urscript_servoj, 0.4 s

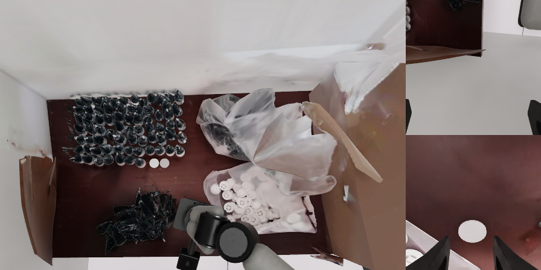R joints -35 39 -58 -100 -56 -24 -72, 404 -77 25, 6 -2 -100, 25 97 -1, 34. L joints -146 92 -126 -142 18 38 -61, 233 206 329, 28 -1 -96, -96 -1 -28, 89. Camera 433 -91 846, 20 2 -98, 2 -100 -2
servoj([-0.6113, 0.6756, -1.0144, -1.7408, -0.9829, -0.4272, -1.2538]) # right
rq_move(158) # right
servoj([-2.5489, 1.5981, -2.2049, -2.4842, 0.3223, 0.6624, -1.0692]) # left
rq_move(3) # left

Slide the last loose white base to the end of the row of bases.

servoj([-0.5895, 0.6564, -1.0143, -1.7065, -1.0194, -0.4354, -1.2248]) # right
rq_move(153) # right
